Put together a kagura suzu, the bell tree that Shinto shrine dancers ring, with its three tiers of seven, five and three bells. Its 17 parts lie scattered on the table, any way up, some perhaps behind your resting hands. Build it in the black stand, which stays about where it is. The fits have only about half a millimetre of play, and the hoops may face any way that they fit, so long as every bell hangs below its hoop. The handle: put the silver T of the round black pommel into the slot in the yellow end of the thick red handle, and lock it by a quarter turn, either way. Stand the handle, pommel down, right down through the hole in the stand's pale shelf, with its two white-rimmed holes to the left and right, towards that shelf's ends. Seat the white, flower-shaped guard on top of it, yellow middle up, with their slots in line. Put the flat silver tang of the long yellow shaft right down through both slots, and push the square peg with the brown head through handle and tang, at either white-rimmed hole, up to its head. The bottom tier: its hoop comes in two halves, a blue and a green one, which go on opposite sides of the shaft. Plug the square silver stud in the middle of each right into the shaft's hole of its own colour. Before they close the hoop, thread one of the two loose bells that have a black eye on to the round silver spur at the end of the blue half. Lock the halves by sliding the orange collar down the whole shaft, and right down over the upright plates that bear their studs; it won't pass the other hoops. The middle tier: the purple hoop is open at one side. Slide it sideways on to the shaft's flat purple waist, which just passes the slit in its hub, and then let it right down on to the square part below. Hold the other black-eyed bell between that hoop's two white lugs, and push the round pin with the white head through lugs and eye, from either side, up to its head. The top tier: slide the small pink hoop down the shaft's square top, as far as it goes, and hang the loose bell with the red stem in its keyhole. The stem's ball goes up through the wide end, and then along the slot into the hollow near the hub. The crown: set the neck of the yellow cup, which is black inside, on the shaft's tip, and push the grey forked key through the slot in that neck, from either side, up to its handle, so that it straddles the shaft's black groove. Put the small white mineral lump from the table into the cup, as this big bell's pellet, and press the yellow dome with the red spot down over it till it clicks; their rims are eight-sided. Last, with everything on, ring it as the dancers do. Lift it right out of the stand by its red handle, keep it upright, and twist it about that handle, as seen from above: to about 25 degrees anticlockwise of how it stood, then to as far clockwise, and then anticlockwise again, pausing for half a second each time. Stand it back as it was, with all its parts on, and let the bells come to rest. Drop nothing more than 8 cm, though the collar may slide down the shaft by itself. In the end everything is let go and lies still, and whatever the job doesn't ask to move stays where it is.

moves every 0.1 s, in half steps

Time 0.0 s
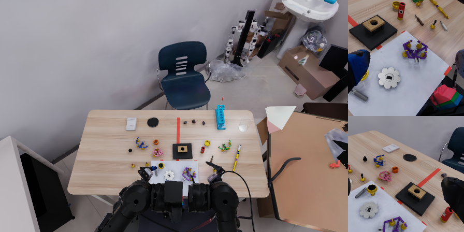C558 R523740326437509577577489563091e548719236 L481761324573534559566485427091e429717249

L481510516493490504460
R502504499 L463522532485480507460
R503504501 L454524539485476509468e480500521
L454524539483478510487e475498524
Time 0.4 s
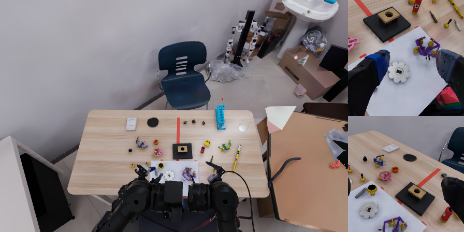C558 R523740326437509577577489563091e548719236 L475764330564542564575480437048e427718251

L451530539478476511500
L446530546478472511500
L443532548479470512500
L441532549478470511500
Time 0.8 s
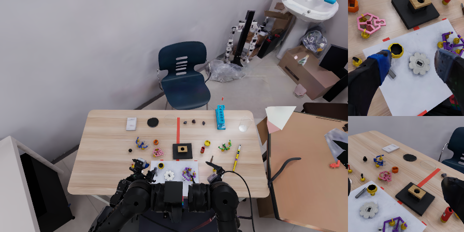C558 R523740326437509577577489563091e548719236 L465770338548557567587477456046e425720256

L465520531485482507500
L463518532486482508500
L454528537480474510500
L463518532488480507500
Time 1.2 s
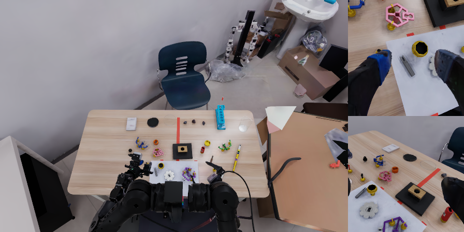C558 R523740326437509577577489563091e548719236 L458774344536566566593478471046e425724261

L466520529487482505500
L453530535479476508500
L463518532487480505500
L463518532487480505500
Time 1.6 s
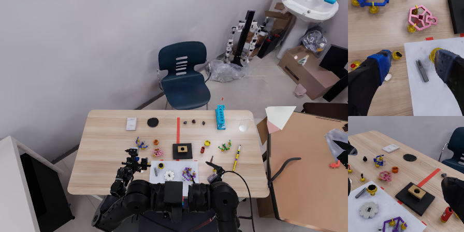C558 R523740326437509577577489563091e548719236 L451778351523574563597481487046e425728268

L453528535479476508500
L463518532485480507500
L463520532485480507500
L454532537479474508500
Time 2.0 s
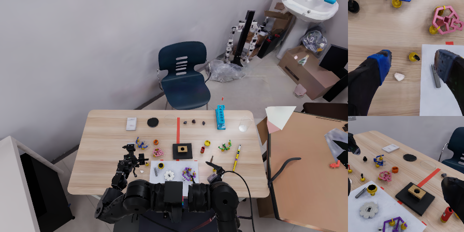C558 R523740326437509577577489563091e548719236 L443782357511583555599485503046e425732276

L466518532487480505500
L468520528487482505500
L457530533479476508500
L465520531487480505500
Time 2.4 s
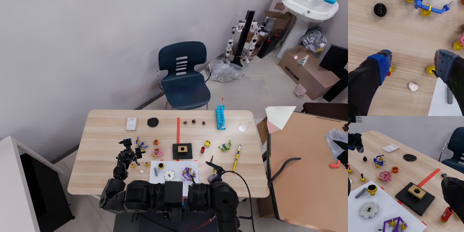C558 R523740326437509577577489563091e548719236 L435786364499588547598491519046e427734287

L467520531487480505500
L464530529480476505500
L469520530484480505500
L472518524489484504500
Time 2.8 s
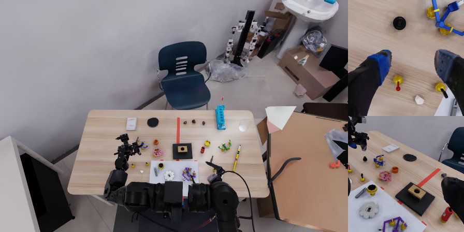C558 R523740326437509577577489563091e548719236 L428790370490592538595498532046e429735296

L476524519489486504500
L478520518490486503500
L487514513492490502500
L496510505496496500500
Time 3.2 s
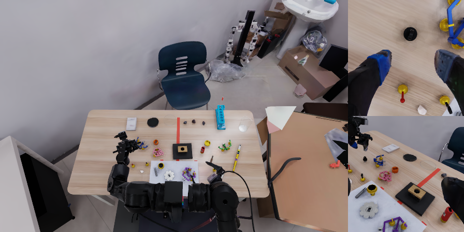C558 R523740326437509577577489563091e548719236 L424793373485594532592502539046e432735303

L501510502
L503514501
L504518502
L502518503
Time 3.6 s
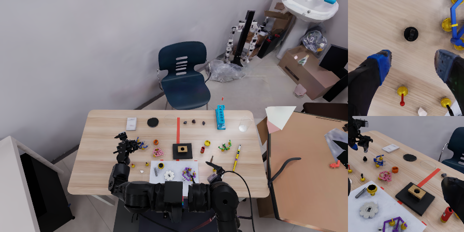C558 R523740326437509577577489563091e548719236 L424795373485594531592502539046e433736304

L501518502
L502516503
L502516503
L502510503
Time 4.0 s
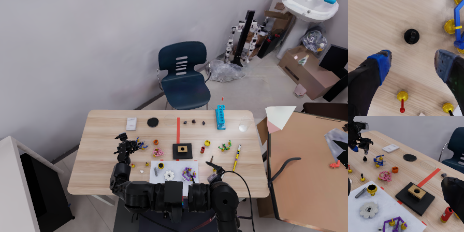C558 R523740326437509577577489563091e548719236 L424798373485594531592502539046e434736305

L503504501
L504502502
L504502502
L504502502
L504502502
hold
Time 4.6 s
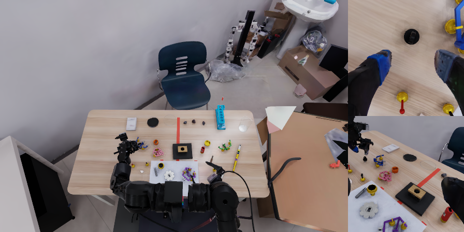C558 R523740326437509577577489563091e548719236 L424799373485594531592502539046e434736305

hold
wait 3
L501502502
L501504502
hold
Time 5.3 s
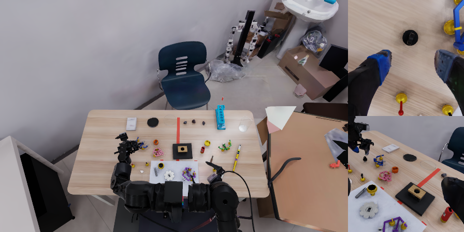C558 R523740326437509577577489563091e548719236 L425799374485594531592502539046e435736306

L498512501499498498500
L499520503
L499528503497496499500
L498528504
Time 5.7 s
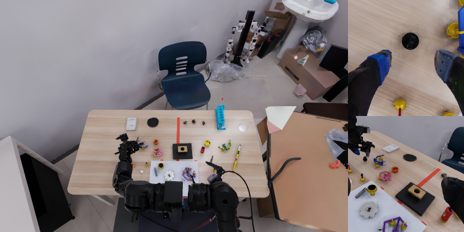C558 R523740326437509577577489563091e548719236 L424803375485594530591501540046e437736308

L498526504500496500500
L497516499
L499512498
L498512504
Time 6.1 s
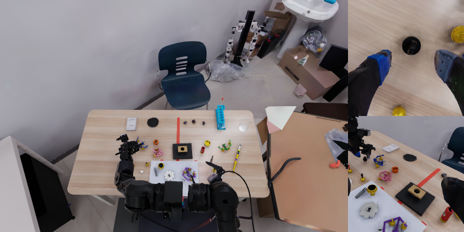C558 R523740326437509577577489563091e548719236 L424806375485594530591501542046e439736310

L498514504
L498516504
L497516502
L498512501
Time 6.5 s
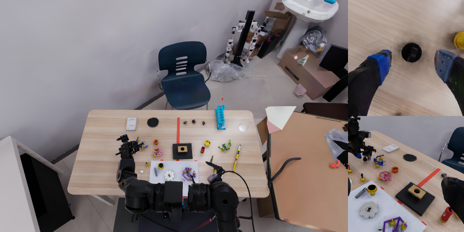C558 R523740326437509577577489563091e548719236 L424809376485594531591501542046e440736313

L500506500497500499460
L500502500500500500460
L500498500500500500469
L499500498500500500481
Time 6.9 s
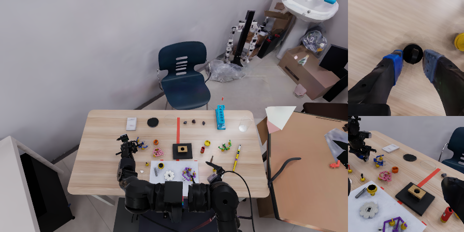C558 R523740326437509577577489563091e548719236 L424809376485594530591501542021e441735314

L500500500500500500481
L499500498500500500481
hold
hold
hold
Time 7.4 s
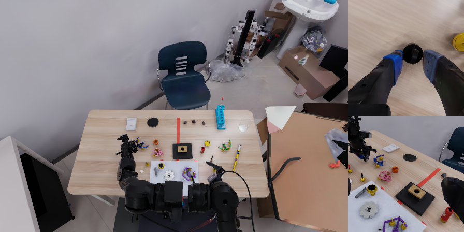C558 R523740326437509577577489563091e548720236 L424809377485594531591501541021e441735314

hold
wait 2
R507514512496500498460 L499482498
R513528525493502497460 L496466498499498498490
R514536531492502495468 L494454501
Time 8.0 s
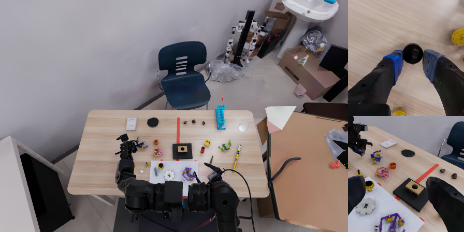C558 R525744329439513578577490562054e549722238 L423805376485594529591502541021e439736311

R513534530492502498488e550520526 L498452504
R517542536489502497500e563520535 L497462499503500498490
R517556541487500494500 L490472495505500497490
R520552544489502493500 L486480492505500497490
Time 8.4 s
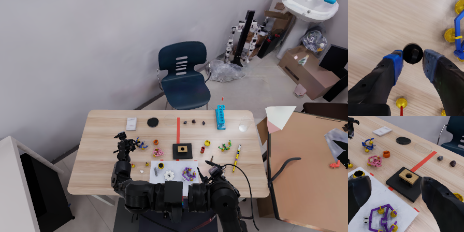C558 R529753336441521578578492562047e557728244 L422799375486594532591499541021e434735306

R522550548490504495500e542526547 L475472485509500495490
R522552548488504496500e550522552 L467464480514502492490
R523558547486502492500 L457458475516502492490
R514536531492502495500 L475474485511502496490
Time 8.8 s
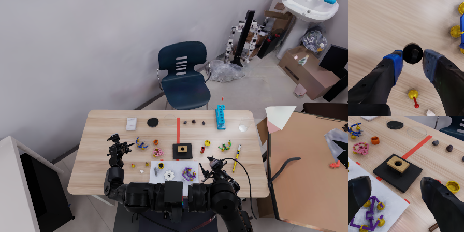C558 R533763345444529578580494560047e564733253 L416792371491592539591492540021e429734298

R515534533493502497500 L474474483510502494490
R517548541488502496500e537510550 L471466483515504491490
R523556549487504494500e541510561 L451462473516502492490
R514538531491500493500 L470474485513502495490
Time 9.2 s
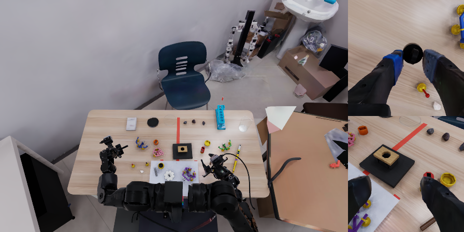C558 R536770351446535577581496558047e568735261 L411787367498588547591483537021e425732292

R514538531490502495500 L487490494
R519546540489502493500 L501496502
R524554548489504493500e511514561
R512534532493502497500e515504545
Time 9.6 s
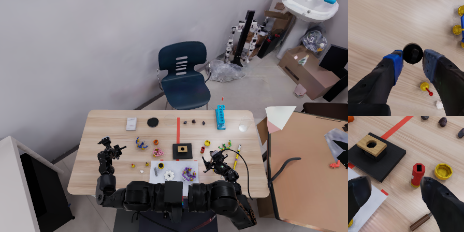C558 R540780359450543575582498557047e569738270 L409786366498588548591482536021e424732290

R515534528492502495500
R514536531491502496500
R515536533491502496500
R505528525495500499500
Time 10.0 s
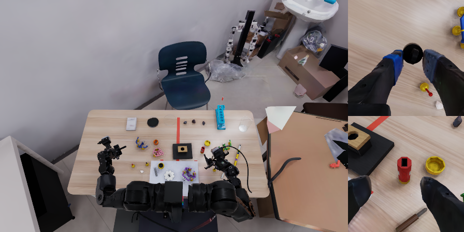C558 R544786365452548574583498555047e570739277 L409786367498587549591482536021e424732290

R502524520496500500500
R500520516496500500500e508498528
R497512511e511494522
R500512507
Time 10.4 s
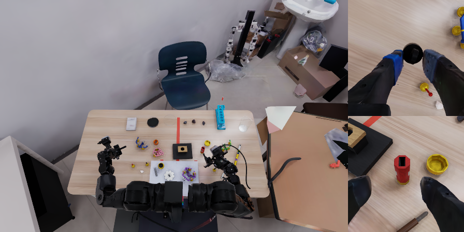C558 R543789367452550572583500556047e570740282 L409786367498587549591482536021e424732290

R501512509
R498514508
R493514509
R490516506
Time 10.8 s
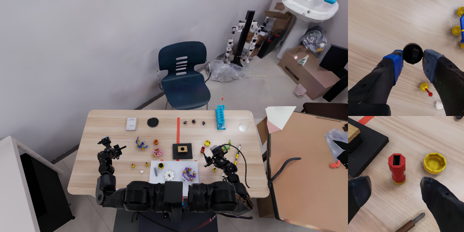C558 R543792369452550572583499555047e570740284 L409786367498587549591482536021e424732290

R491512505
R495506503e505496509
R497502502e509494507
hold
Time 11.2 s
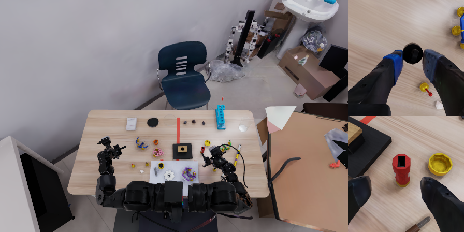C558 R542793369452550572583500556047e569740285 L409786367498587549591482536021e424732290

R504500502
hold
hold
hold
hold
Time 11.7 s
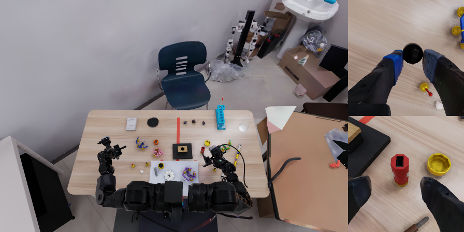C558 R542793369452550572583499556047e570740285 L409786367498587549591482536021e424732290

hold
R500502500
R499502503
R499504503
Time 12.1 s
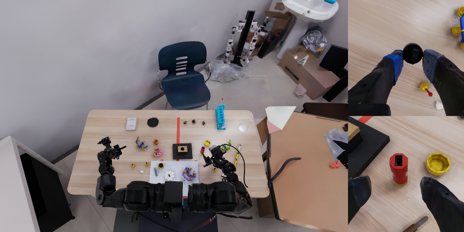C558 R542793369452550572583499556047e570740286 L409786367498587549591482536021e424732290

R494508506
R491512508
R485518514500500500500
R483520517
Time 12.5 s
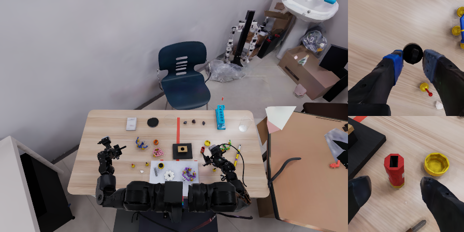C558 R542796371453550573584499555047e568741288 L409786367498587549591482536021e424732290

R484518516
R490510511e497498518
R488506507e499498514
R486508508
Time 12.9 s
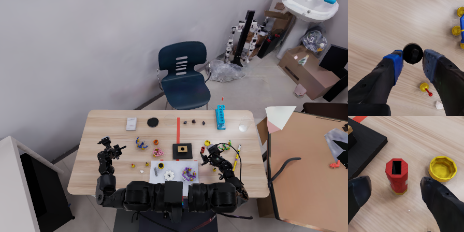C558 R540798373453550572583499555047e567741292 L409786367498587549591482536021e424732290

R493508511
R488506512
R484508512
R486506508
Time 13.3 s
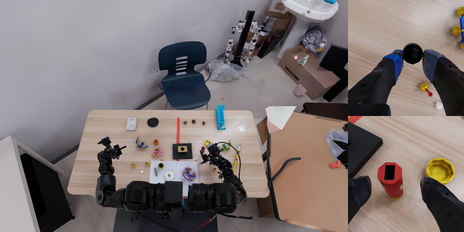C558 R540799376453550573584499555047e565742295 L409786367498587549591482536021e424732290

R489502504500498500460
R491500501500498500460
R492502498500498500467
R492500498500498500479
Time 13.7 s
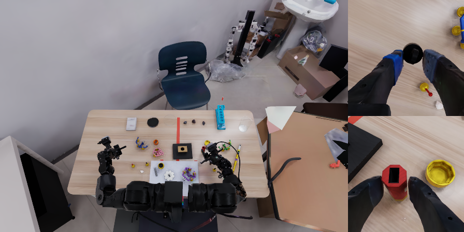C558 R539799376453550573584498555022e565742295 L409786367498587549591482536021e424732290

R492500498498500501479
R493502497498500501479
R495502499
hold
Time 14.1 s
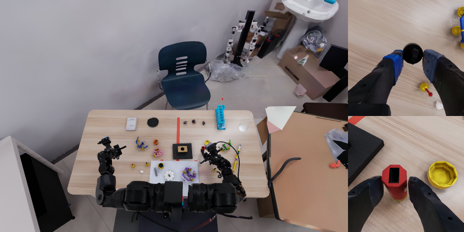C558 R539799376453550573583499555022e565742295 L409786367498587549591482536021e424732290

hold
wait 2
R502484499
R504466500
R507452500 L521494499510510501490
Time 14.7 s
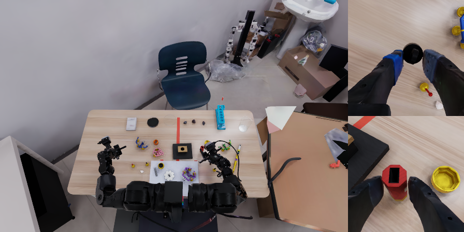C558 R537796376452551571583499556022e566742294 L410785367498587550592481535021e424732289

R510450501 L544490499523522503490
R493460500492502507490 L555490495528528504490
R481470500483506515490 L552488494527528507490
R476474503476508519490 L551484495527526507490
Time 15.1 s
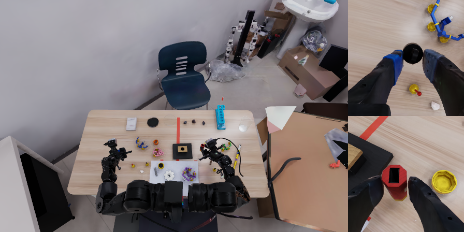C558 R536790376452555568585509552022e568741292 L420783367507575566597479514021e425732281

R474474507475508520490 L552484497527526507490
R468474510474506523490 L554488496526528505490
R468472512475508524490 L555488495526528505490
R472474512476508522490 L554488493526528505490
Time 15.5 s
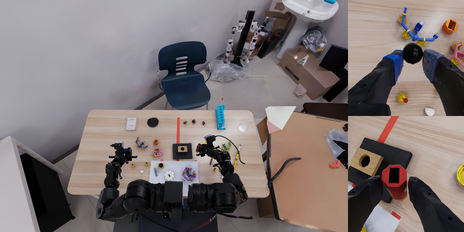C558 R531787375446562557584533543022e566742294 L430780366518561577598483491021e426733275

R473476509473510521490 L555488495526528505490
R474476511473510521490 L552490494526526505490
R472476512474510523490 L552492494526526505490
R472478512474510523490 L552490494526528505490
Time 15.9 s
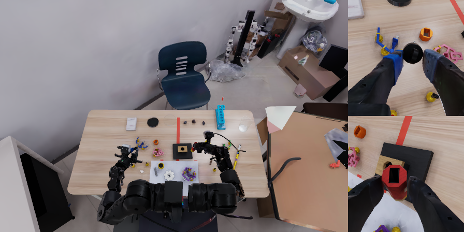C558 R525784376440564548579553529022e563742298 L441776366532545584595491469021e427733273

R473482509471510522490 L552488497526528505490
R475482508471510522490 L549490496527526507490
R475480508471510522490 L551492495526526505490
R475482508471510522490 L551490500528526504490
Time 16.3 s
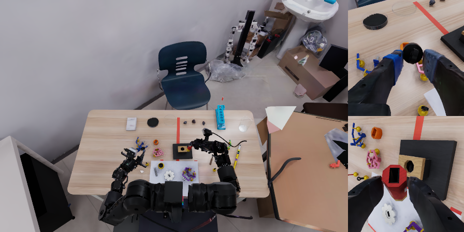C558 R519781376432564537571569511022e560742303 L452774364547529583587503450021e428734273

R473482509471510522490 L549488501527526507490e493498523
R473482509471510522490 L551488500527526507490e490498527
R473482509471510522490 L548488499528526509490
R473482509471510522490e464500526 L548488502527524507490
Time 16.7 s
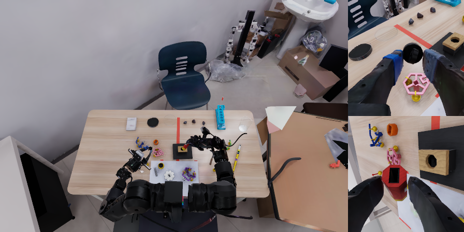C558 R514779377425560528560579491022e556741308 L463771364562515577575517437021e428735278

R473482509471512522490e462498525 L548488502527524507490
R471480510470512525490 L549488501529526506490
R475482508469510523490 L549488501529526506490
R475482508468510521490 L550488502529526506490
